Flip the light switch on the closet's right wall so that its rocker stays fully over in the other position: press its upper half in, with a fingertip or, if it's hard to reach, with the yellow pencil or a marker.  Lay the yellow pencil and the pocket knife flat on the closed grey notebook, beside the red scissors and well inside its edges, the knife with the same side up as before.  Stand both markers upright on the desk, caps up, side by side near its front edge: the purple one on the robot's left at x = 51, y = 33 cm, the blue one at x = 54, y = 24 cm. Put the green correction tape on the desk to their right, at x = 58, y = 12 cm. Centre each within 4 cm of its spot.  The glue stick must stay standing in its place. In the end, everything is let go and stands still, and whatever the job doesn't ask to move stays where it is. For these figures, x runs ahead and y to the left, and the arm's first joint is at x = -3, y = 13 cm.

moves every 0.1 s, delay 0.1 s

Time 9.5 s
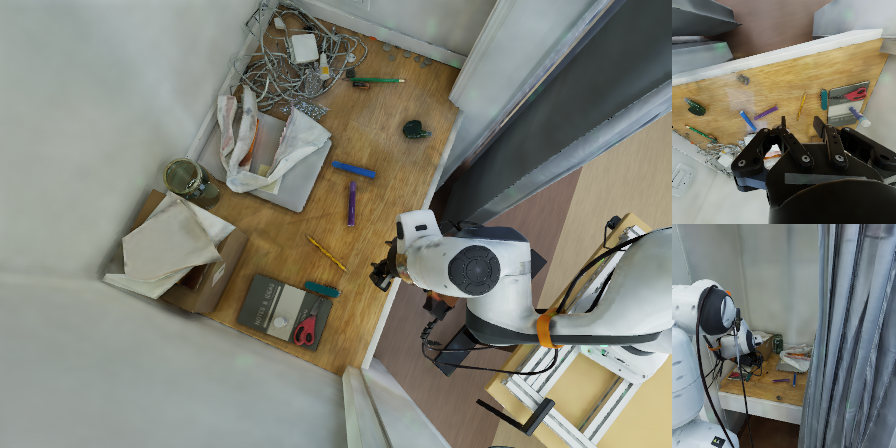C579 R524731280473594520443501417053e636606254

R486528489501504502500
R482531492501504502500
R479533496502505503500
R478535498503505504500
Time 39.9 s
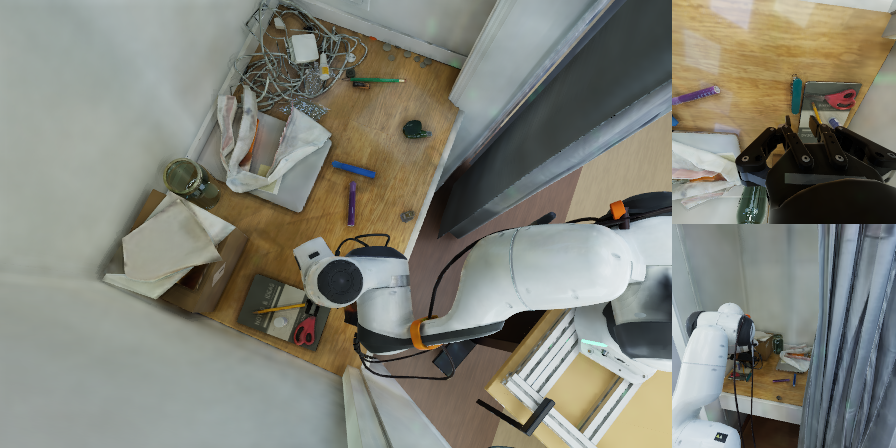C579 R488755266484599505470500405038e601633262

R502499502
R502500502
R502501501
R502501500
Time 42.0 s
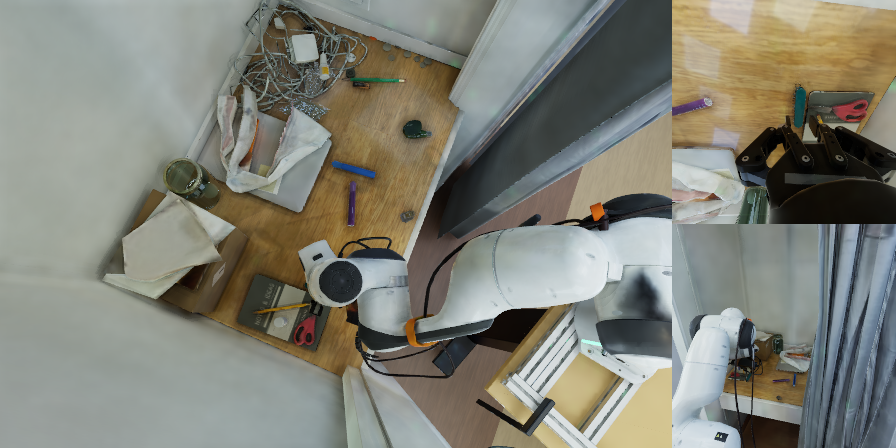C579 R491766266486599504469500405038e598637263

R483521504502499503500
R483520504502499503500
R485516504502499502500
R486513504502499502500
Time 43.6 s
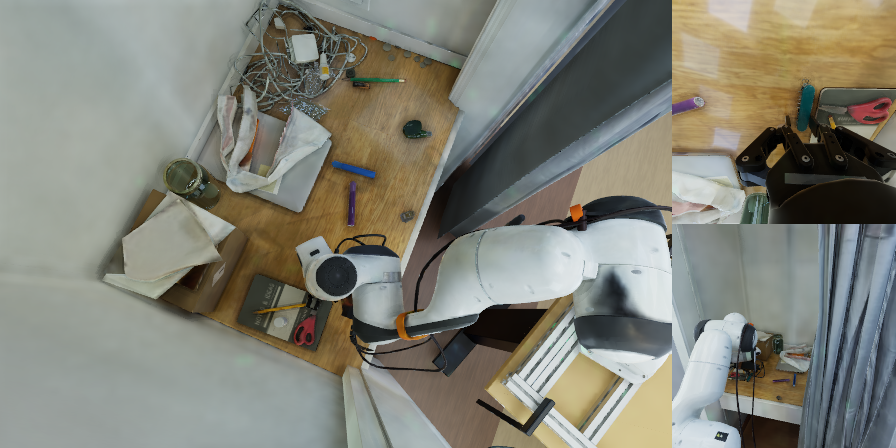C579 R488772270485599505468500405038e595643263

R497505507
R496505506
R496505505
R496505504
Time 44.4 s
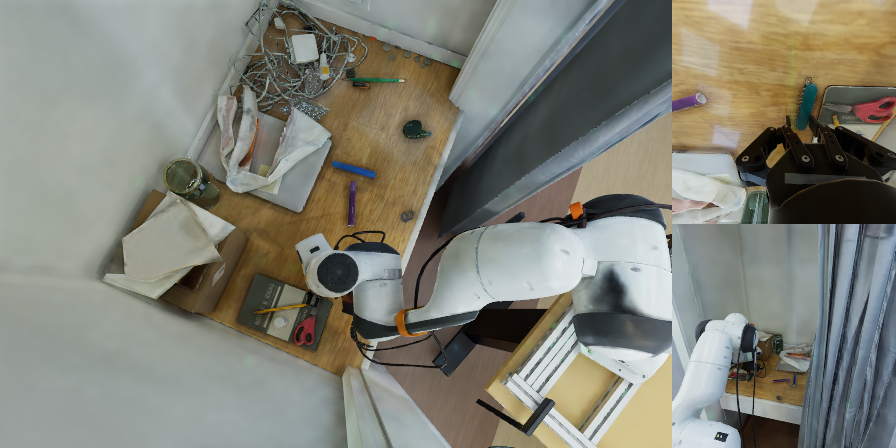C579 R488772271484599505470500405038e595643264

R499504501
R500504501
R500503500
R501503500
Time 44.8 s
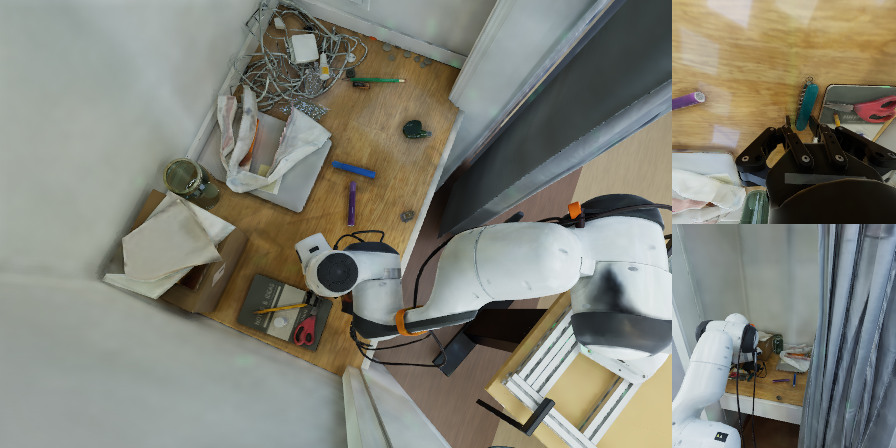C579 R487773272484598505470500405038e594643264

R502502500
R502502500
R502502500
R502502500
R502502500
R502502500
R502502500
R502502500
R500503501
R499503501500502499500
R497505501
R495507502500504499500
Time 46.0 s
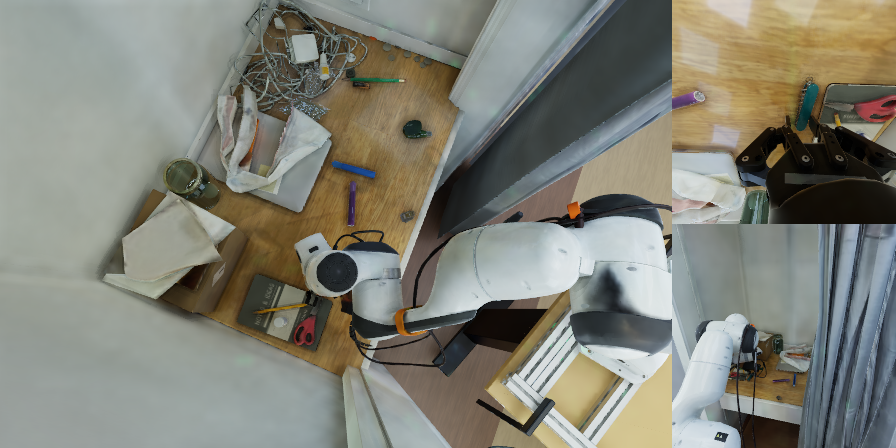C579 R487773272483598505470500405038e594644264

R497508501500504499500
R499508501500504499500
R497502499500503500500
R498500497500503500500
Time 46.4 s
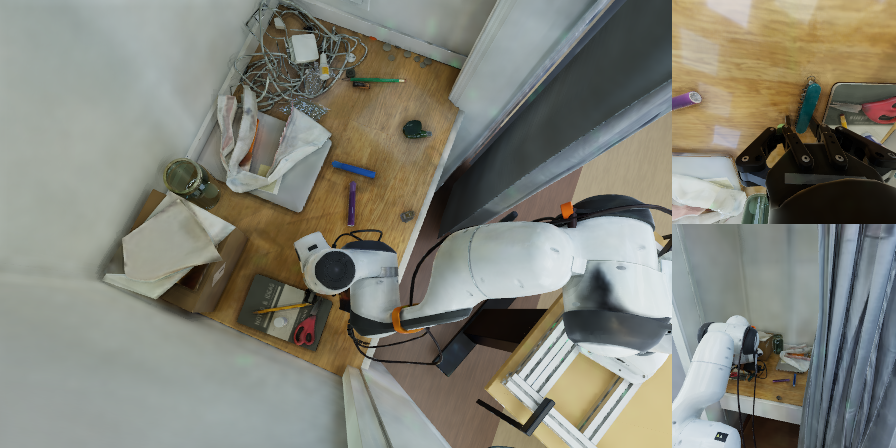C579 R486776273484599505469500405038e593646265

R499500497500503500463
R499500497500503500463
R499500496500503499465
R500501494500503499475
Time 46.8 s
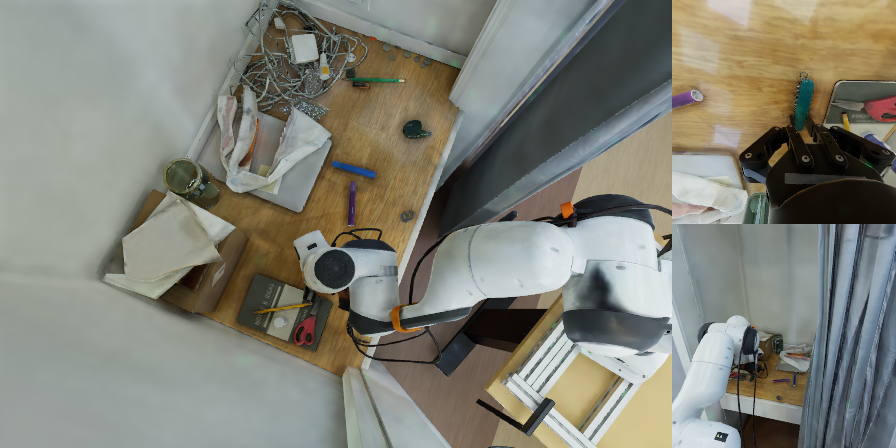C579 R486775274483598506469500405023e593646265

R500501493499503499478
R500501492499503499478
R500501492499503499478
R500501492
R500501493
R500501493
R500501492
R500498493
R500496492
R500486492
R500475492
R500463492
R500450492
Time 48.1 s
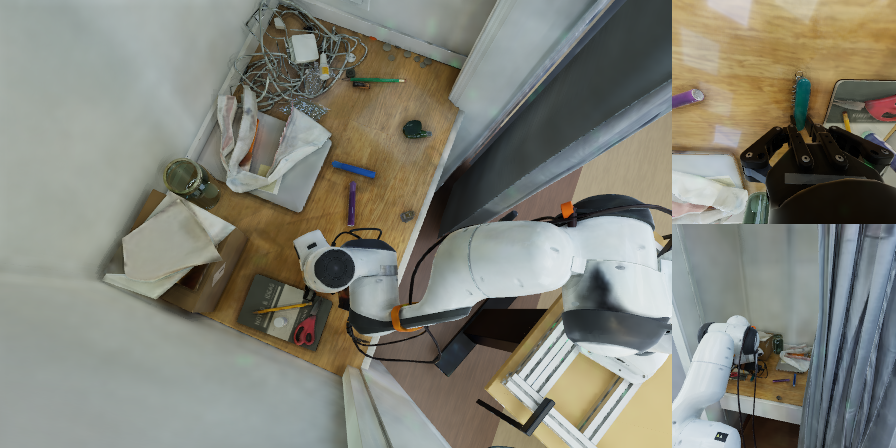C579 R485775274483598506469501405023e593645265

R502448492
R504451491
R506462490498502499490
R508473490498502499490
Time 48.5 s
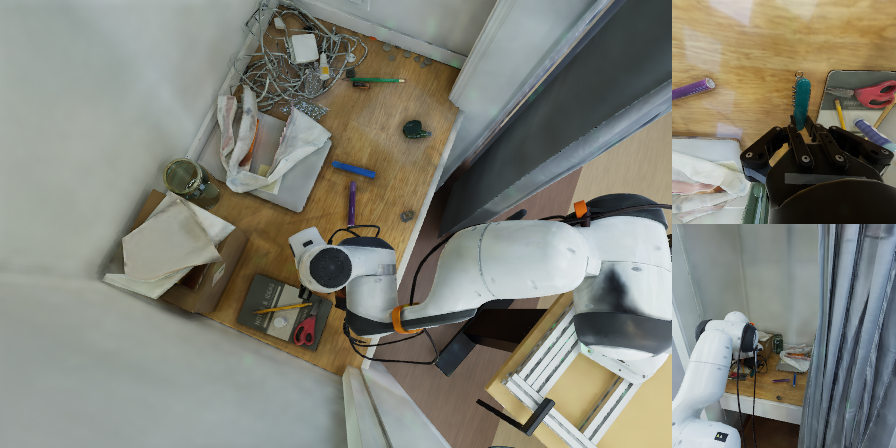C579 R483765275483598507468502405023e595642264

R510480490498502499490
R510483490498502498490
R510483490498502498490
R509482490498502499490
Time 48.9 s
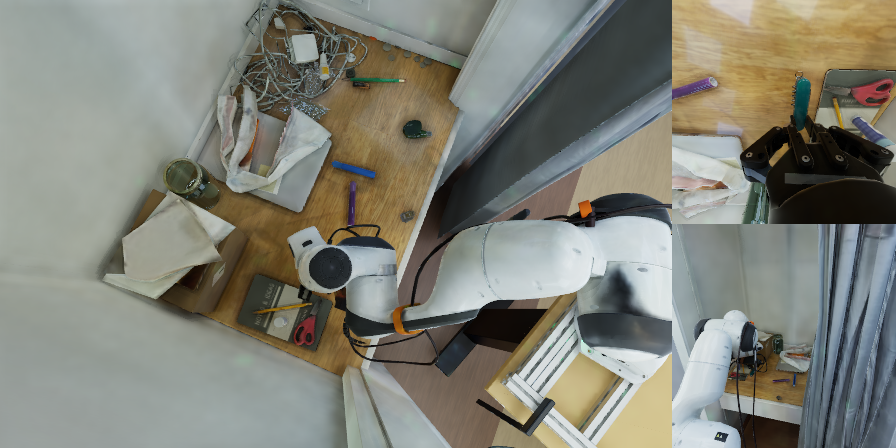C579 R484765274483598507468501405023e596641264

R508482491
R506484493
R504489496
R502495499
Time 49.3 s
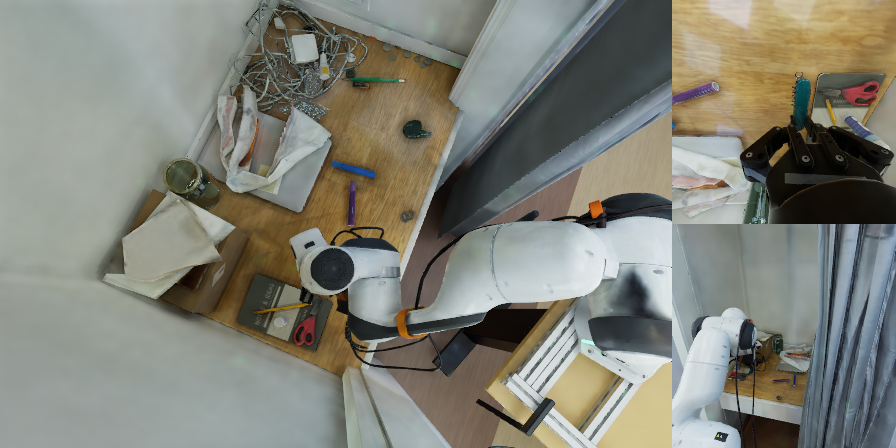C579 R486760272484599506467500406023e597638263

hold
R499504501
R497505502
R496504502
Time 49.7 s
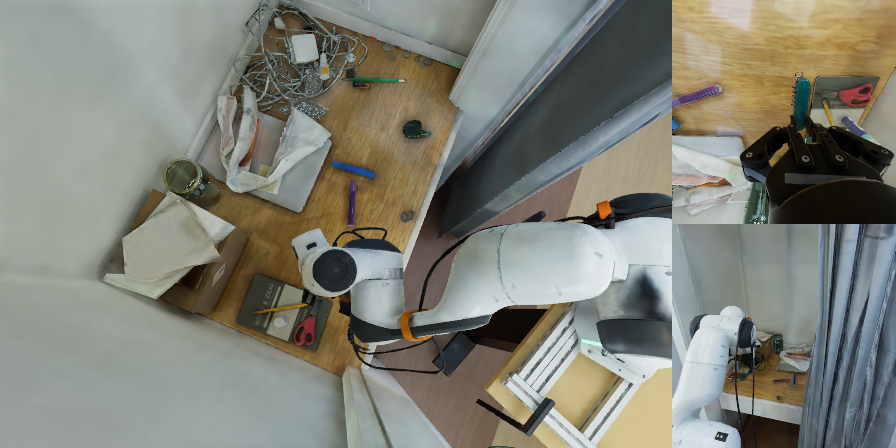C579 R487760272485599506467500406023e598636263

R495503502
R495503502
R495503502
R495502502
R495502501
R495501501
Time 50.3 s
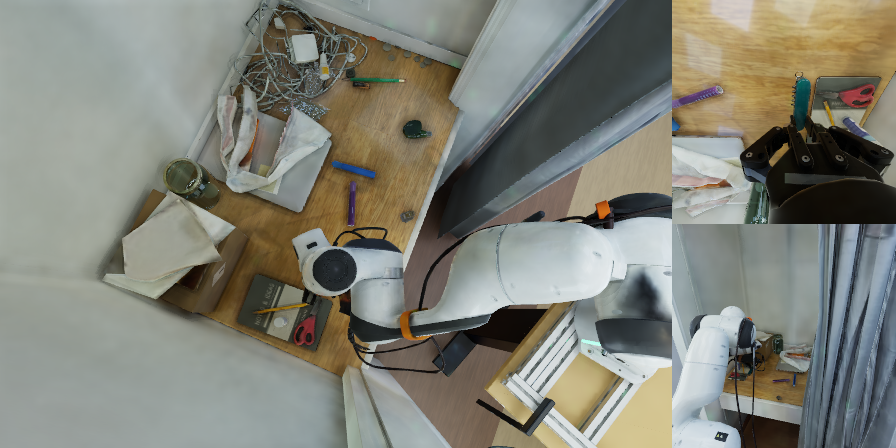C579 R487760272485599506467500406023e598637263

R496500500
R497500500
hold
hold
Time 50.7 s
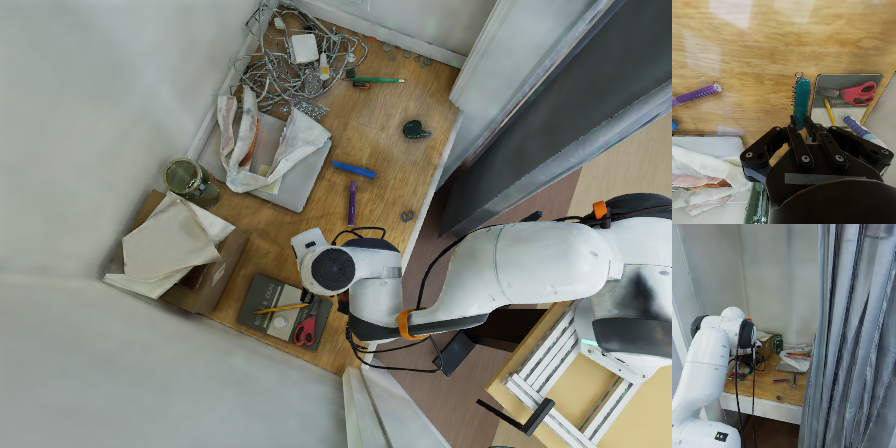C579 R486760272484599506467500406023e598638263

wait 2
R495498500499500500490
R490497500497500501490
R475495499495500502490
R463495497492500502490
R465497497492499501490
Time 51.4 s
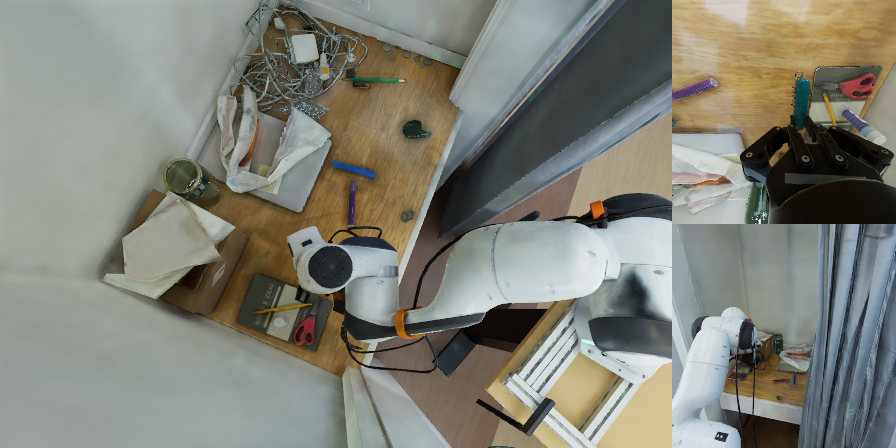C579 R482759272482598505465498406023e597639263

R461501496492498500490
R458504494492498500490
R452506492491497501490
R463506493493497500490
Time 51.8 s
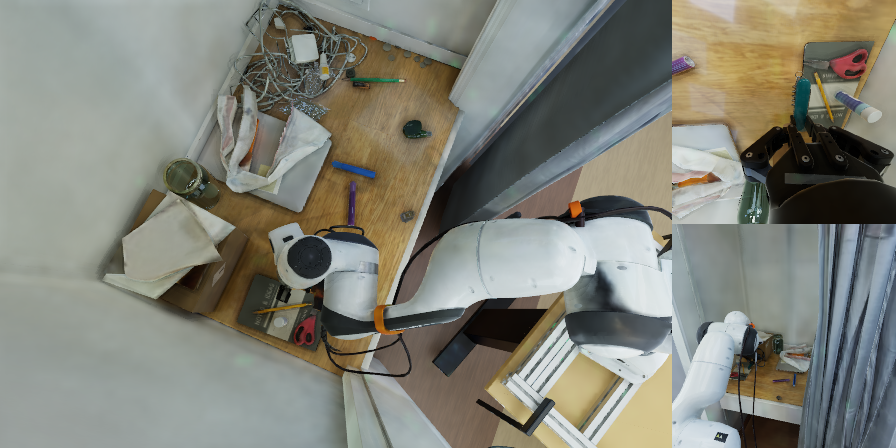C579 R469758271479598498465491407023e592649264

R463511490494497500490
R464514487495497500490
R467513485496497500490
R473517485497497500490
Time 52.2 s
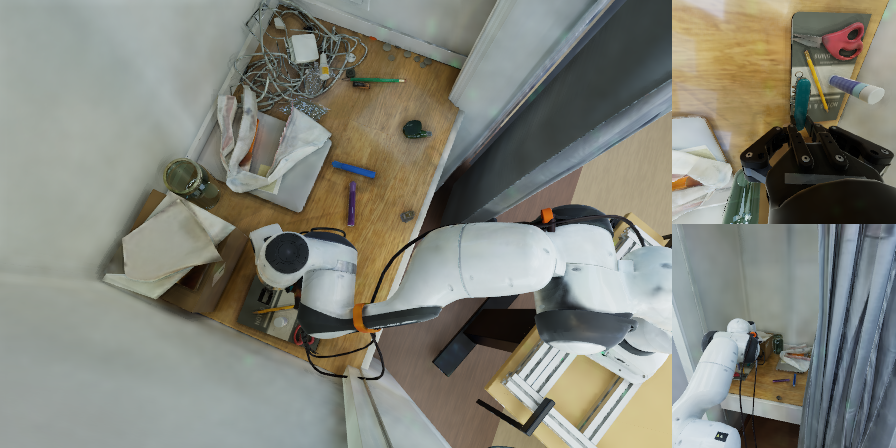C579 R459761268478597494465487407023e587661263

R481520488497498499490
R487518492498498499490
R493517497
R497514500
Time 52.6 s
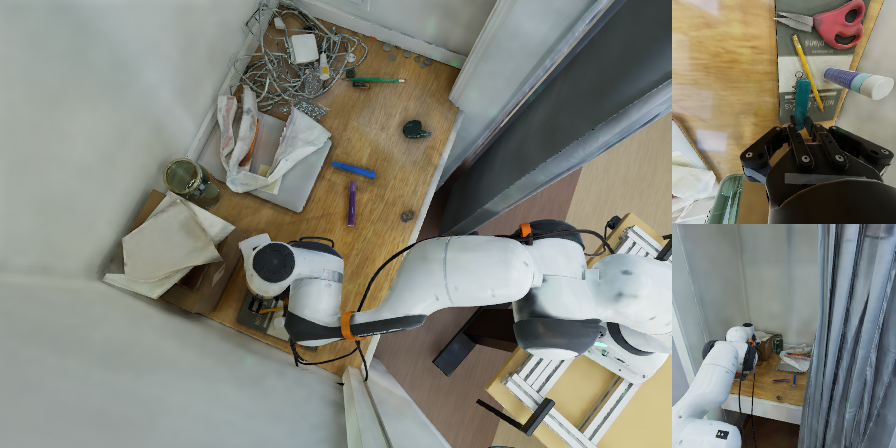C579 R455767264478597493466485407023e584671261

R500512502
R502509502
R503508502
R503508502
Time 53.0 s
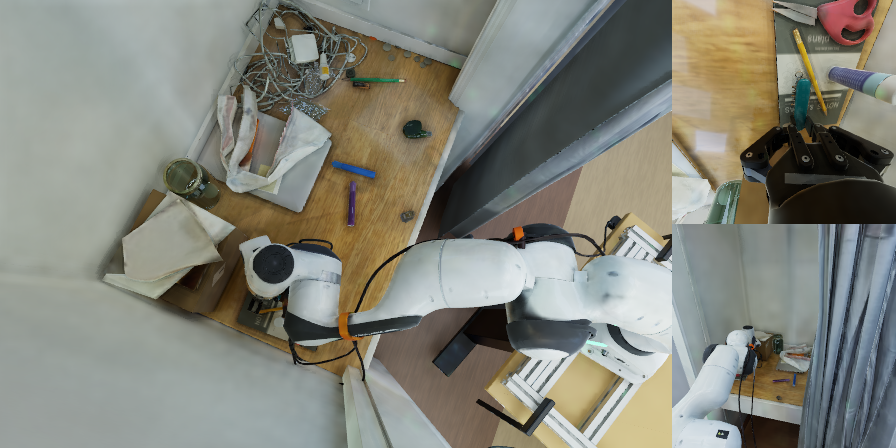C579 R455771264478597493465485407023e584675260

R503507502
R502505502
R501504502
R501502502
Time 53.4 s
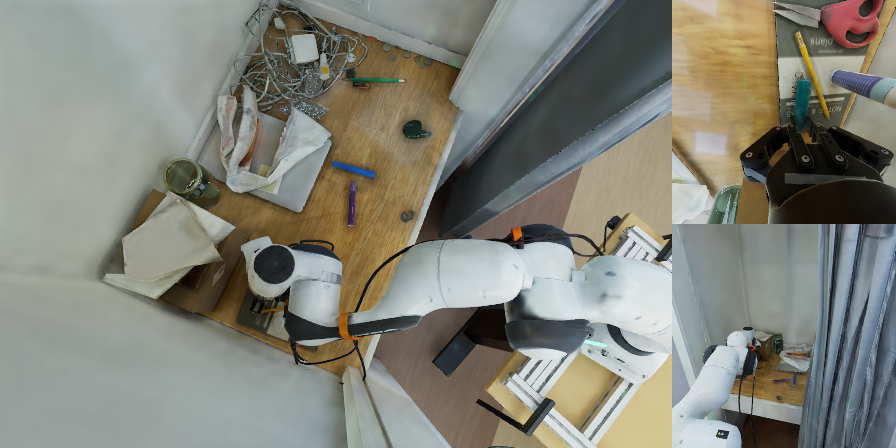C579 R455773264479597492465485407023e583676260

R500501502
R500501502
R500501502
R500501502
R500501502
R501501502
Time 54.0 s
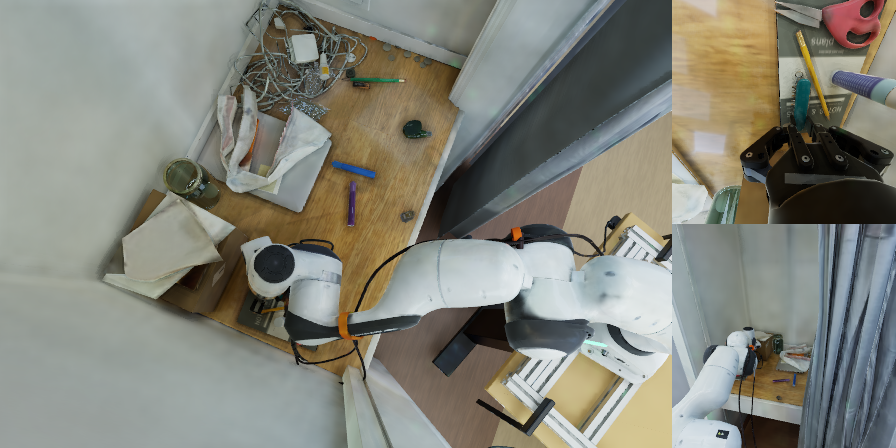C579 R455773264479597492466485407023e583676261

R501501502
R501501502
R501501502
R501501501
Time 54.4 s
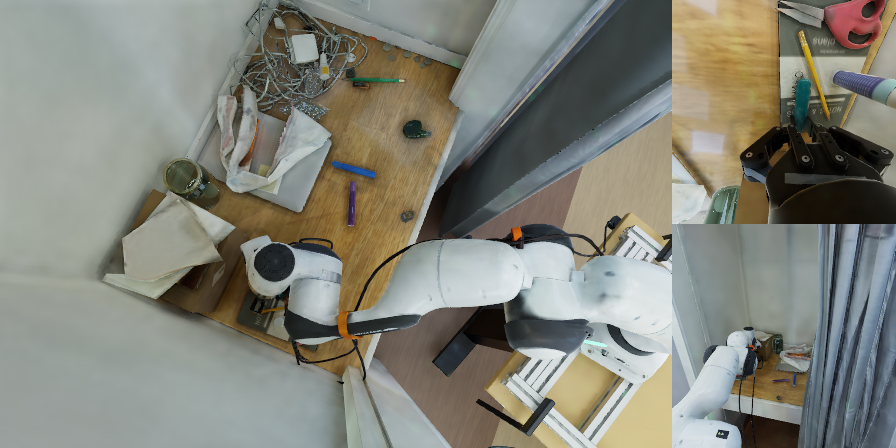C579 R455773264479597492467485407023e583676261

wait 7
R501501501500500500514
R501501501500500500514
R501501501500500500514
R501501501500500500507
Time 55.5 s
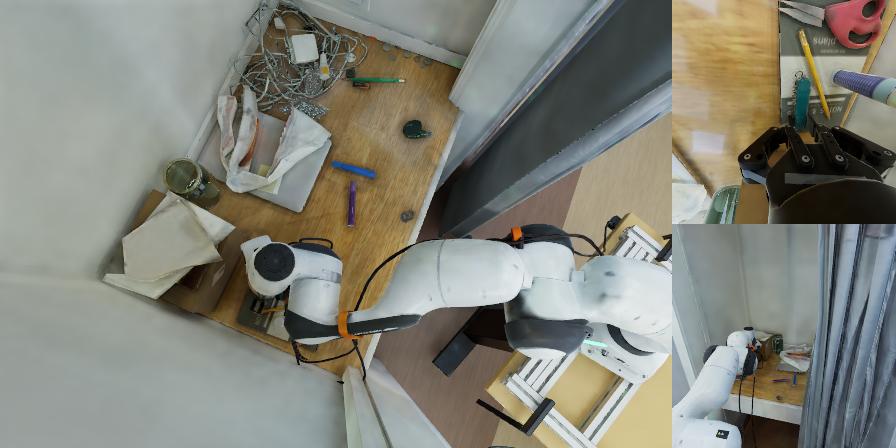C579 R455772264479597492467485407037e583676261

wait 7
R501498500
R501495500
R503484502
R504473504
R512459512500499499500
R519445518
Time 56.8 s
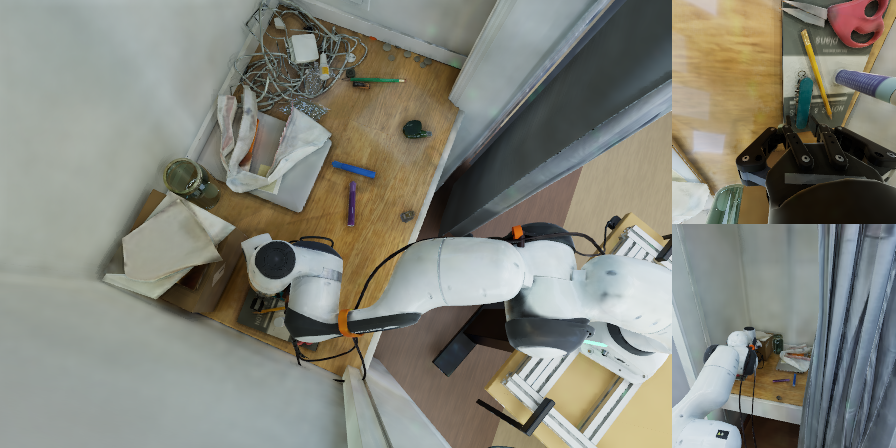C579 R456772266479597492467485407037e584674262

R528444522500498497500
R535449524500498497500
R540456523500497496500
R534468513500497496500
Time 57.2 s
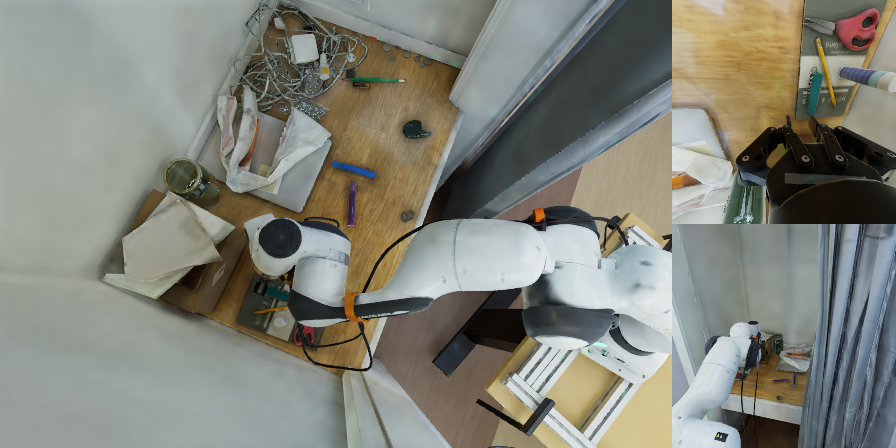C579 R461759277480598493467487406037e588661266

R534473512500497497500
R534475513499497497500
R536474517499497498500
R529475513
